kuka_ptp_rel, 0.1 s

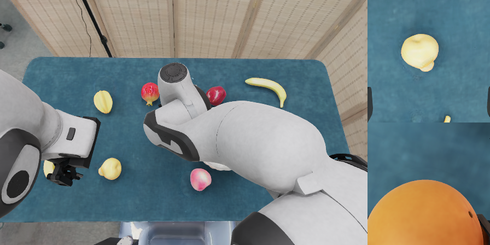R joints 17 31 11 -113 -10 143 56, 542 34 63, 0 0 -100, -92 -39 0, 68. L joints -1 -39 0 -152 0 112 45, 332 240 317, -2 0 -100, -100 3 2, 85. Camera 236 -2 840, 36 0 -93, 7 -100 2

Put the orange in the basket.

R: PTP_REL {A1 -3.06, A2 -1.82, A3 2.37, A4 0.30, A5 2.45, A6 -2.72, A7 -8.24}
R: GRIP(27.4)
